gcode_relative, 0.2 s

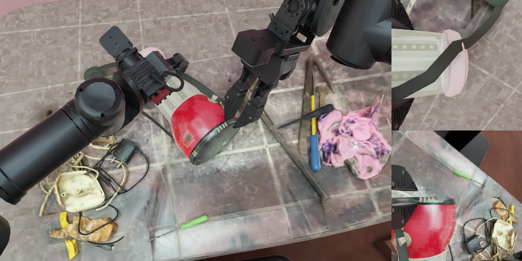R 423 -57 152, -34 37 -86, 83 54 -9, 20. L 583 85 47, 36 -13 -92, 48 -82 30, 97. Camera 155 59 761, 38 -5 -92, -12 -99 0

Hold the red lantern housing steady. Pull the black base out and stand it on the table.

T1 G91 G1 X0.3 Y-0.4 Z0.3 A0.0 B0.0 C0.0 S19.8
T2 G91 G1 X-0.4 Y-0.2 Z0.0 A0.0 B0.0 C0.0 S56.4
